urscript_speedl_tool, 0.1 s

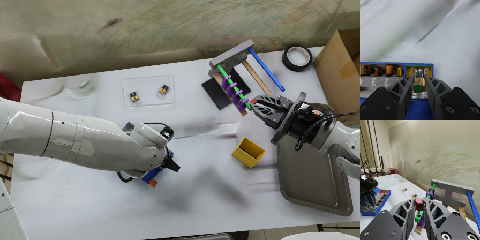R 207 652 289, -79 24 57, 58 -4 81, 13. L -38 833 194, 13 97 18, 83 0 -56, 17. Camera 864, 2 94 35, 100 -2 0

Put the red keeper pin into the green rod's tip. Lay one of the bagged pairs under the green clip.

speedl(in_tool([0.000, 0.000, 0.000, 0.00, 0.00, 0.00]), a=5) # right
rq_move(255) # right
speedl(in_tool([-0.003, -0.001, 0.006, -0.04, -0.17, 0.00]), a=5) # left
rq_move(255) # left
